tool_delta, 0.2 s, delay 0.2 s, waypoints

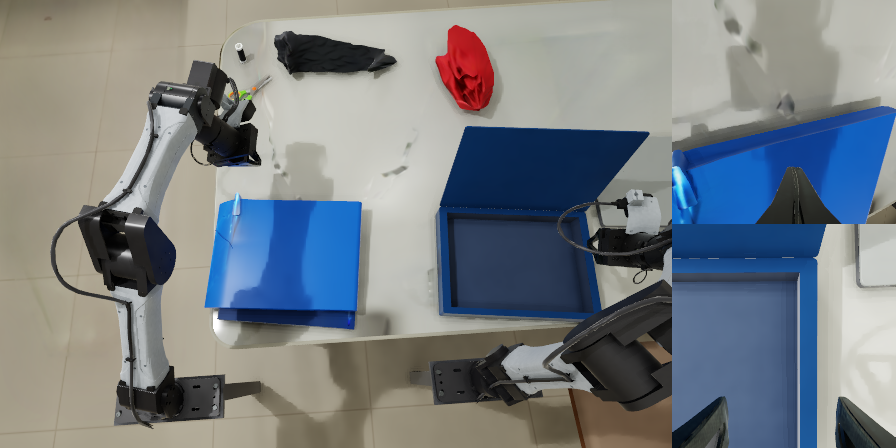R 521 800 241, 1 92 38, 100 1 -5, 56. L -181 784 424, 42 91 5, 91 -42 -5, 0. Camera 952, -2 94 34, 100 2 0

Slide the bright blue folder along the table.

R492512531503503496499 L499519542493489497500
